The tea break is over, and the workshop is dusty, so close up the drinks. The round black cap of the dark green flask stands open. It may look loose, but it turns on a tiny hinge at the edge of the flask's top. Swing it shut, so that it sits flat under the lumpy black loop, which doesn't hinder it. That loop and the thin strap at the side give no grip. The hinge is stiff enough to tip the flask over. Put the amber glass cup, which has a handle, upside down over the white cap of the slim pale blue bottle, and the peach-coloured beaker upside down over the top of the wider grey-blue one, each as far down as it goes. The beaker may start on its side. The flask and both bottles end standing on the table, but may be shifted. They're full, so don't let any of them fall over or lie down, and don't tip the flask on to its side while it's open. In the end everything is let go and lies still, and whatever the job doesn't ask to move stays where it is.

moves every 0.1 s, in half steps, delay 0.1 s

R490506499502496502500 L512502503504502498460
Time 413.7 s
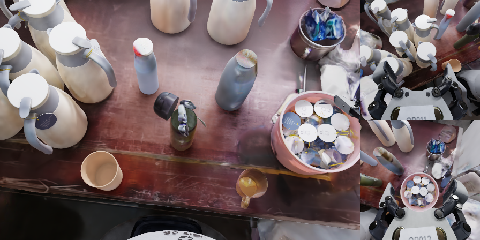C570 R604641321488557581599500515127e635654213 L408634316539559571588500452126e380645209

R480512496502494502500 L523506506506504498460
R471516494502492502500e500504480 L529510506508506497472
R471514494504490502500e502498478 L531510506508506497491
R475516494504492502500 L531510506508504497500
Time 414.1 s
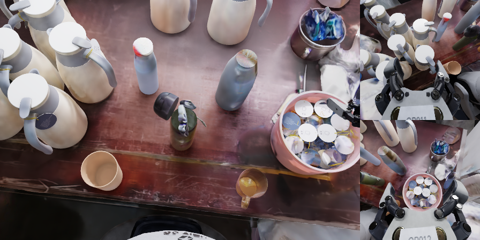C570 R599644320482555582598501521127e634656211 L413635318542554573586500449087e381646208

R475516494502492504500 L531510508508504497500
R471516494502490504500 L529510508508506495460
R471514494504490502500e495510484 L529512506508508497460
R471514494504492502500e497508482 L529512506510508497460
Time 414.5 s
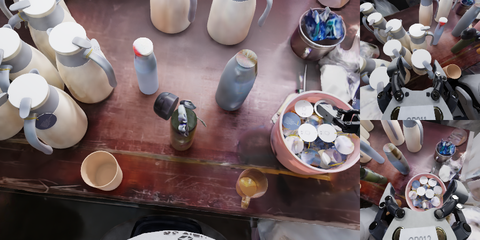C570 R595646320477553582597502526127e633659209 L418636319545549574585502447065e382648207

R473516492504492502500 L531510508510510497479
R473516492504492504500 L531510508510510497491
R473516494504492504500 L529510508508508497500
R473514494504490504500e493512490 L529512506508508497465
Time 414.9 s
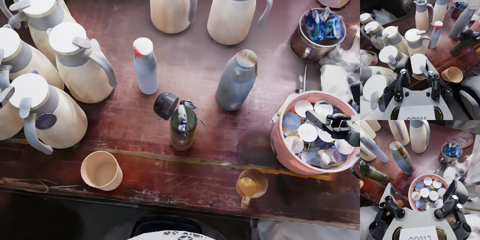C570 R589650318471549582595503532127e631663207 L424638321551543575581505442035e384651207

R471514494502490504500e493510489 L529512508508508497465e506516506
R473516494502492502500 L531514508506510498478
R471516494504492502500 L531512508506510500500
R471516492504492504500 L529512508506508500500
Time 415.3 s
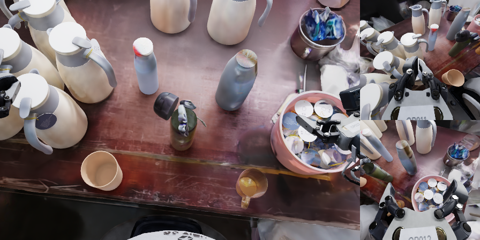C570 R584652317466547581593503537127e630665205 L429640323555539574578507438000e384653207

R471516494504492504500 L529510508506508500500
R471514494504490502500 L531512506504510500500
R471516494502490502500 L531512508504508500500
R471516494502492504500 L529512508502508502500
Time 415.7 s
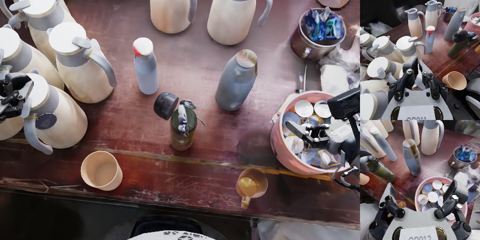C570 R579655316460544581590504543127e627669204 L434642324559536572575509434000e384654209

R471516494504492504500 L529512508502508502500
R471516492504490504500 L529512508502508502500
R473516492502490504500 L527514508502508500500
R473516494502492502500 L527512508500506500500
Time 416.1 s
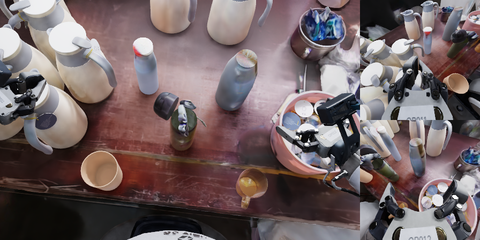C570 R573658315454541579587505549127e625672202 L440644326563535569571512430000e383653211

R471516494504492502500 L527514508500506502500
R469516492504492504500 L529512508500506502500
R471516492504492504500 L529512508498506502500
R471516492504490504500 L527512510498506502500
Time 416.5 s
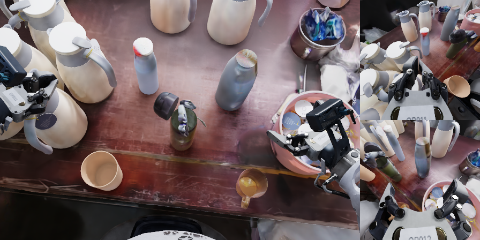C570 R569660314450538578585504553127e623674201 L445647327565535567568512428000e382651214

R471516494502490504500 L527512510500506502500
R473516494502492504500 L527514510498504502500
R473516494502492502500 L527514508498504502500
R471518494502492502500 L527514508498504504500
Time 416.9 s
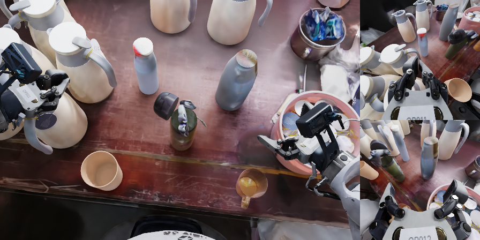C570 R563663313444535575581504558127e621676199 L450649329567537565566513426000e381648218

R471516494504492504500 L527514508
R471516492504492504500 L527512510498504502500
R473516492502492504500 L527514508498506502500
R471514492502492504500 L525514510498504502500
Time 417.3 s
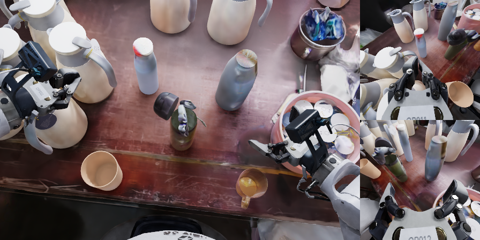C570 R557666312439531573578504563127e619678198 L456651331568539563563513424000e379644223

R471516494504492504500 L525514508496504502500
R473516494504492504500 L527514508496504504500
R473518494502492504500 L527514510
R473516494502492502500 L527514508498504502500
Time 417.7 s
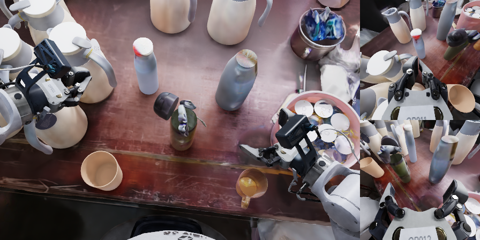C570 R552668311435528571574503567127e618680197 L460654333568541561562513422000e378638227

R473516494502492502500 L525514508496504504500
R473516494502492504500 L523514510
R473516494502492504500 L525514510498502504500e504496528
R473516494504492504500 L525516508
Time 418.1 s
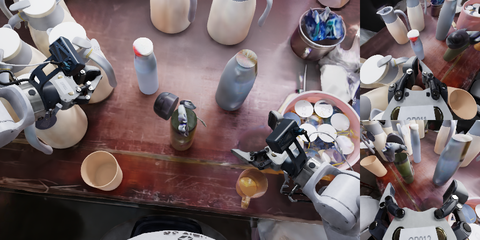C570 R547671310431526568570503571127e616681197 L465656335568543559560513421000e377632233

R473516494504492504500 L527510510498502500500
R473516494502492504500 L529510510496502500500
R473516494502492504500 L529510512498504502500
R476514496502492504500 L527510512
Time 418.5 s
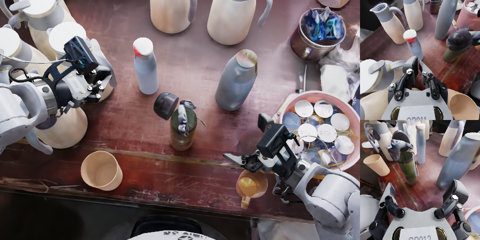C570 R541674308426522564566502575127e614683197 L471659337568546557558513420000e380640239

R476514496502494504500 L525508510498502500500
R478512498504494502500 L523508508
R480512496502494502500 L521508508498500500500
R484510497502494502500 L519508507498502502500
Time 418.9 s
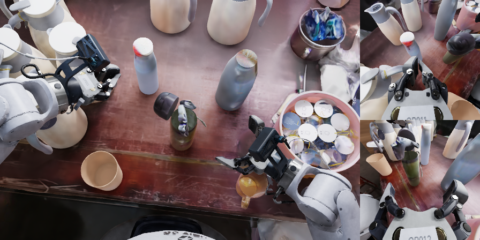C570 R537677307423520561563501578127e613685197 L475661339569547556558512419000e383645243

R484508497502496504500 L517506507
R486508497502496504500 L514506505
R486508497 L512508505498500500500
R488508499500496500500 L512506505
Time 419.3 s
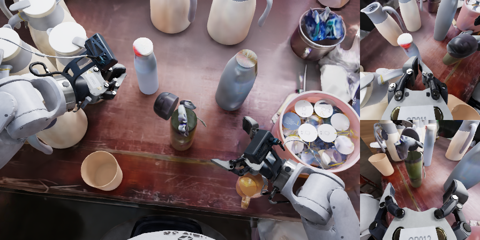C570 R534678307421517559560501580127e611686198 L478663340568548555557512419000e385648246

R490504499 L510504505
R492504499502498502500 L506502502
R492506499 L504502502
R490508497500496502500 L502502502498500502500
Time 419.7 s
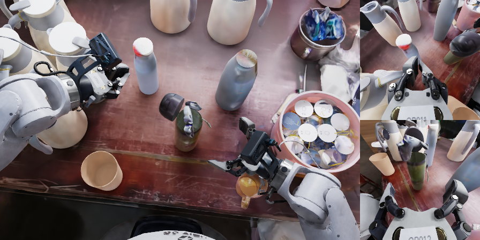C570 R532679307420516558559500581127e610686198 L479663341568548555557512419000e386649247

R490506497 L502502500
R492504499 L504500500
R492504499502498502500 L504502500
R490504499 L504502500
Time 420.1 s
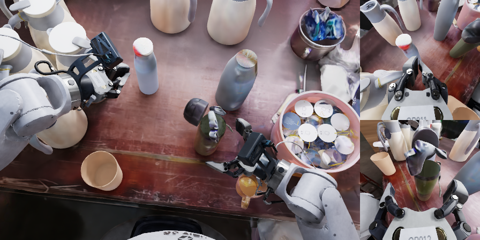C570 R531680306419516557557500582127e610687198 L479663341568549555557512419000e386649248

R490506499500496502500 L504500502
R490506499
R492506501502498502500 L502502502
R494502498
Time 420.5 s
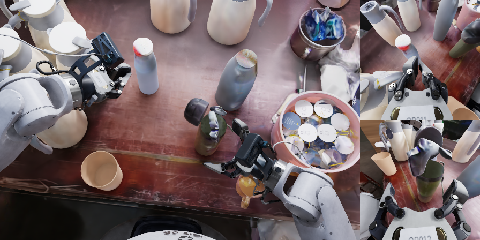C570 R529681306418514555556500583127e609688199 L480663341568549554557512418000e387650248

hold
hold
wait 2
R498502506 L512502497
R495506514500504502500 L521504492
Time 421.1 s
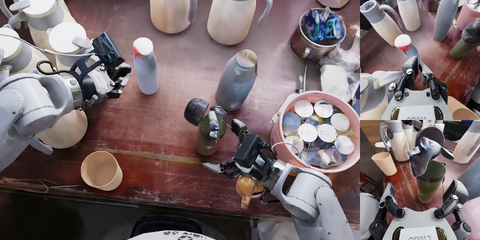C570 R528681306418514555555500583127e608688199 L480664341568549555557512419000e387650248

R495508518500506502500 L531504488
R495506518500506502500 L531504488
R497506518500506500500 L531504486
R497504516 L525502488
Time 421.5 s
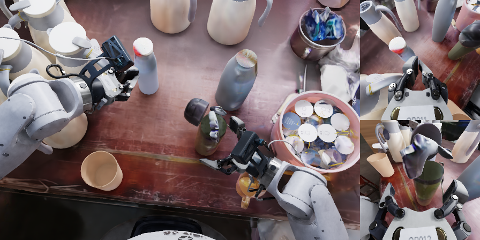C570 R528683309419513558558500581127e606690200 L485665339568549555557512419000e389653250

R495506516500504500500 L525502488
R498508520 L527504490
R495508518500504502500 L531504488
R496506520 L531504488
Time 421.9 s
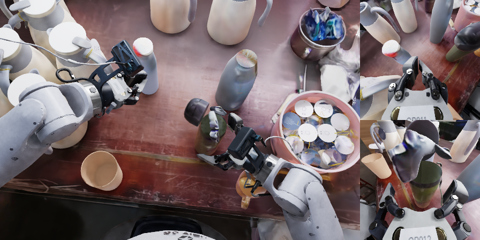C570 R527684313421513560561500580127e604692202 L491666337568549555557512419000e391655252

R494508521500504500500 L531504488
R497506518 L525504488
R499502508500502500460 L525502488
R500500504500502500460 L527502490
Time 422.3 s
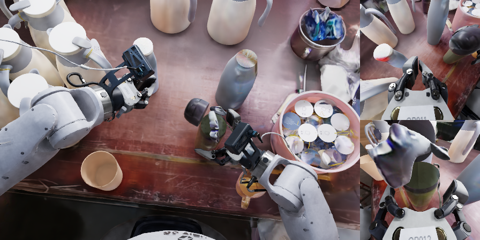C570 R526685315422512561562500579121e602693204 L495667336568549555557512419000e394657253

R500500502500500500460 L531502488
R500500500500500500460 L527504488
R500500500500500500460 L525504488
R502502500500500500460 L521502490e516518505
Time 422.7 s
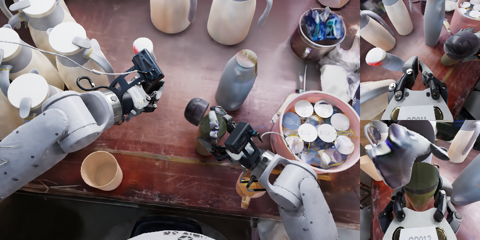C570 R526685315422512562562500578074e602693204 L500667334568549555557512419000e396659255

R502502500500500500460 L519500490e514516503
R502500500500500500460 L517500493
R500500500 L515504493
R500500502 L515502493
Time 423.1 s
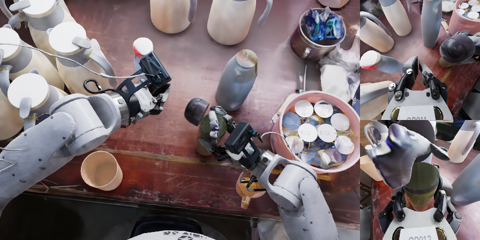C570 R526685315422512562562500578074e602693204 L504668333568549555557512419000e399662256

R500500500 L513502493
R500502500 L512500495
R500500500 L512502495
L512500495
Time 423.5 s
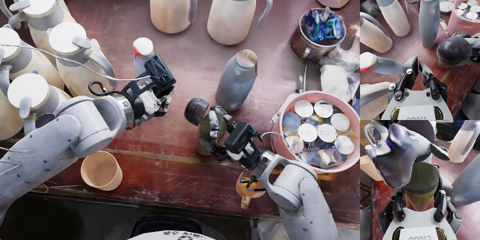C570 R526685315422512562562500578074e602693204 L506668332568549555557512419000e400663257

L511500493
L510500495
L510500495
L510502495
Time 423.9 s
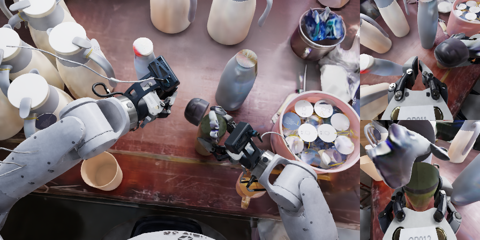C570 R526685315422512562562500578074e602693204 L508669331568549555557512419000e402664258

L512502495
L512500495
L512500495
L510500495
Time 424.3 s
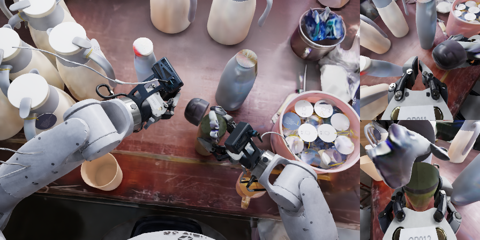C570 R526685315422512562562500578074e602693204 L510669331568549555557512419000e403664258

L506500496
L502500498
L502500498
hold
R502508500498500498490 L511500491
R502514500 L521500486
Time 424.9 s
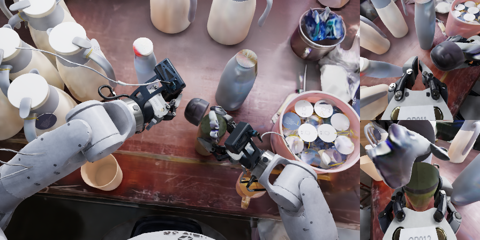C570 R526685315422512562562500578074e602693204 L511669330568549555557512419000e404665259

R502520500496500496490 L527500482500502498500
R502522500496502496490 L519500486
R502520500496502496490 L515494489506504502500
R502520500 L521486486512506505500
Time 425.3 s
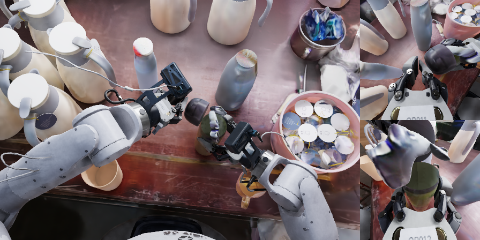C570 R526685315422512562562500578074e602693204 L514669328568548555557513419000e406666260

R502520500 L523484482512508505500
R502520498 L530482476514510505500
R500520498 L534482473517512509500
R498522496 L536484471515514507500
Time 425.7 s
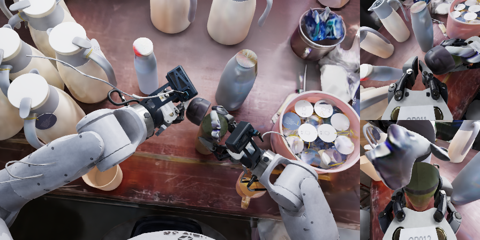C570 R527685316423512562563500578074e602693204 L516666328565546560554526420000e407665262

R498522496 L538486469517516509500
R498522496 L540488467519516511500
R496522496 L538492467515514509500
R496522496 L537496465515516511500
